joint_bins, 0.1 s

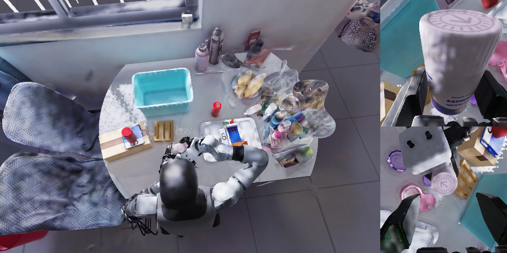R joints -88 -71 54 -43 23 32 55, 234 -15 189, 20 54 -82, 68 52 51, 66. L joints -14 34 -49 -46 5 51 27, 267 37 91, 93 -29 -24, -38 -72 -58, 46. Camera -21 -20 1068, 37 -2 -93, -8 -100 -1

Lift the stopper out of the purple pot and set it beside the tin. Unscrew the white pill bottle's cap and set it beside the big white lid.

128 128 128 128 128 128 128 207 128 128 128 128 128 128 128 0
